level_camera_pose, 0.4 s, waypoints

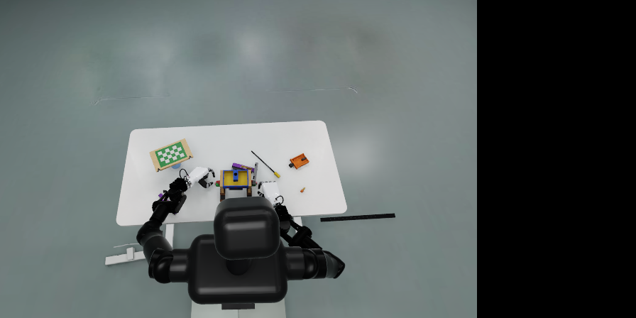R 96 1239 475, -72 62 32, 12 -35 93, 11, tips -44 128 181, -48 163 202, -49 123 148, -68 130 138, -88 137 128. L -141 1292 555, 78 62 -10, 22 -13 97, 28, tips 36 112 189, 39 176 200, 43 125 148, 65 130 140, 85 134 133. Camera 1309, 0 88 47, 100 0 0
R524810369428562532512465593011t500500500i500500500m500500500r500500500l500500500 L465823389578562490522487597028t500500500i500500500m500500500r500500500l500500500

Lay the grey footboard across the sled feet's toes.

R535807377428556541513454588055t500488505i503518501 L465823389578562490522487597033t500501500i500499500
